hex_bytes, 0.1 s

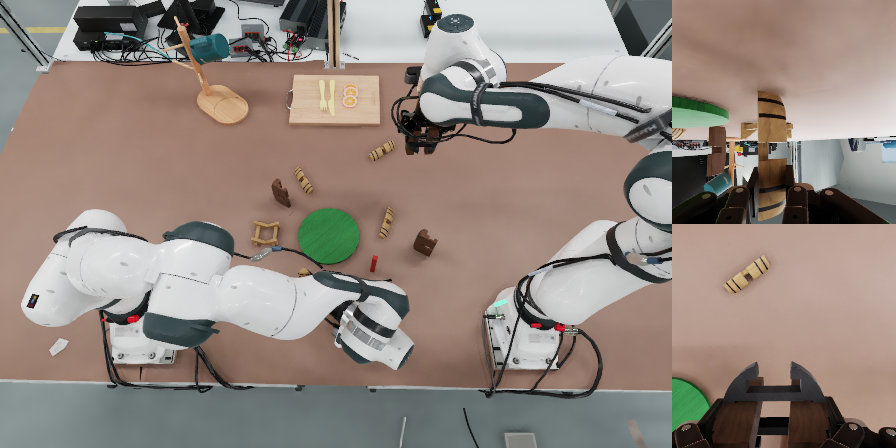R 225 856 680, 0 100 0, 100 0 2, 83. L -94 1045 355, -70 30 65, -68 0 -73, 24. Camera 1123, -1 90 44, 100 1 0

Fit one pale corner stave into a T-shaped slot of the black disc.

7FA7FD80080080080082E7A18017EB7FE80C807FFE
